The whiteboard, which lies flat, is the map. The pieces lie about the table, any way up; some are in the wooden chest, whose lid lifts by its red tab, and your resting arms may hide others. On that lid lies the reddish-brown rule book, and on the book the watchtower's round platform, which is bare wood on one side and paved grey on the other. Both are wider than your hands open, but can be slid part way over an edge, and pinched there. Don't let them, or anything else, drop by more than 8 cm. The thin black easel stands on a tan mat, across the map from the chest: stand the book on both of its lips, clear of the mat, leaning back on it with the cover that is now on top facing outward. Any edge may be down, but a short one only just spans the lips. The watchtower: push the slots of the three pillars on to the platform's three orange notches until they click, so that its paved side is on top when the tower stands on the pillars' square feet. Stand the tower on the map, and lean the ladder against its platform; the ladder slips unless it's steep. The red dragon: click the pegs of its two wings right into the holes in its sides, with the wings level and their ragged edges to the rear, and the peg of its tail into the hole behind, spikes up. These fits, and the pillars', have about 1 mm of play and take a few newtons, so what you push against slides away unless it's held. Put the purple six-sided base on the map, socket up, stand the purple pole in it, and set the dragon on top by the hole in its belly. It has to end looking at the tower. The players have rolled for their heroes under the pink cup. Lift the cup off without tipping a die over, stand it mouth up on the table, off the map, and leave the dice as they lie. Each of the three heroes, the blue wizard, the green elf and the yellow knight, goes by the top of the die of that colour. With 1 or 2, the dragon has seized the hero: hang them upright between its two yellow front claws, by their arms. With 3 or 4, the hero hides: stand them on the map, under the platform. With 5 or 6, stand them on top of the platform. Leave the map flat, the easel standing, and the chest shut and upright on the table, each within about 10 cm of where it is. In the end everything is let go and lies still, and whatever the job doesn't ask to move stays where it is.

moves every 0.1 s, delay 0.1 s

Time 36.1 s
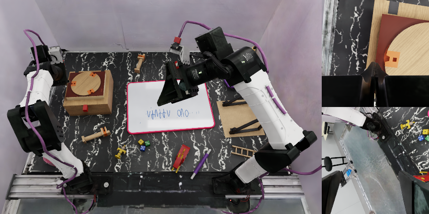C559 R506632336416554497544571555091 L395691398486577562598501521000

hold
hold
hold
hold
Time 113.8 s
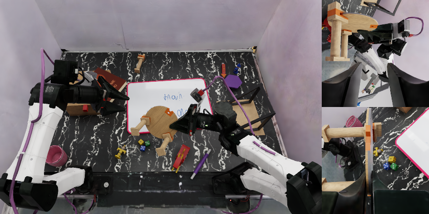C559 R513680341405517527532558575005 L474649346576557533540420545042

R498529527511489484496 L488503541518504511500
R499532527510490483496 L488503545520504512500
R499532527509490483496 L489502546520503512500
R501525515505492487496 L489504549520503513500
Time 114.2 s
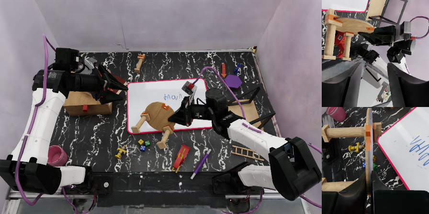C559 R511689353407531522534544583005 L471651360571560538550420532042

R502517504502494492496 L490506550520503513500
R503509495501495496496 L490507551520503513500
R502504494500496498496 L491510551520503513500
R501502495499497499496 L492511551521503514500
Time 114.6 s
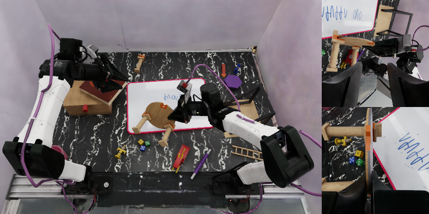C559 R511692355409536520534539586005 L469654371565562544559422522042

R501502495 L494510551521503514500
R501501496 L495511552521503514500
R500500497 L496511552521503514500
R500499498 L497512552521504514500
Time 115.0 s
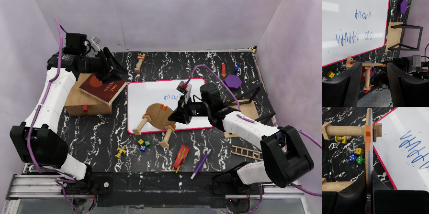C559 R512693354409537518533539586005 L467660385558563552568427512042

L498513551520504515500
L498514552520504515500
L498515551520503515500
L498508538516503512500
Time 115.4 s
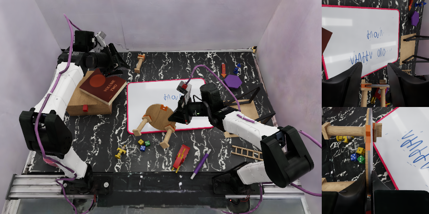C559 R512693353409537517532540586005 L467667398551563558576436502042

L498508538516503512505
L499509539517503512505
L501514545518503514500
L501511536515502511500
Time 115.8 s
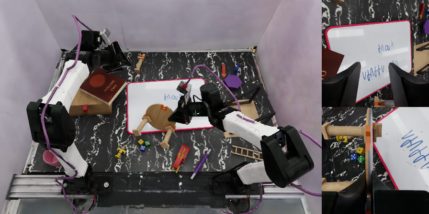C559 R512693353409537517532540586005 L466673408546562564583444495047

L501514536514502512500
L501514538515502512500
L501518543517503514500
L502515534514503511500
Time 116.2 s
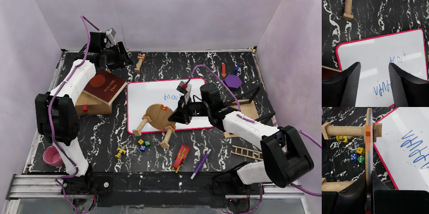C559 R512693353409537517532540586005 L466680417540561568588453490047

L502515534514502512500
L502514535514502512500
L504519539515501514500
L504517531511501511500
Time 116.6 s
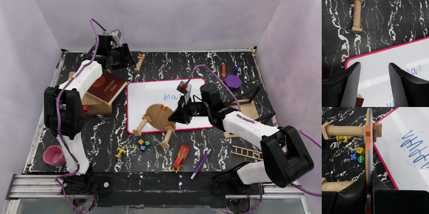C559 R512693353409537517532540586005 L467690426534559573593465485047

L504519531511501512500
L504515532513501512500
L505517538515501513500
L504513531513501510500
